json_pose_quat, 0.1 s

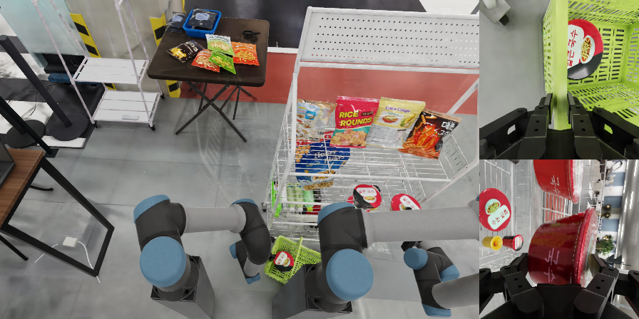R 356 -701 714, 94 11 -33, 32 5 95, 72. L 256 -135 188, -15 -35 -93, -36 -85 38, 17. Camera -165 48 1849, 56 2 -83, 6 -100 2
{"right": {"position": [0.356, -0.701, 0.714], "rotation": [0.388, 0.537, 0.612, 0.432], "gripper": 0.072}, "left": {"position": [0.256, -0.135, 0.188], "rotation": [0.187, 0.962, -0.193, -0.038], "gripper": 0.017}}

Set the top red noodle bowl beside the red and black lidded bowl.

{"right": {"position": [0.368, -0.699, 0.712], "rotation": [0.385, 0.538, 0.612, 0.434], "gripper": 0.032}, "left": {"position": [0.256, -0.135, 0.189], "gripper": 0.000}}
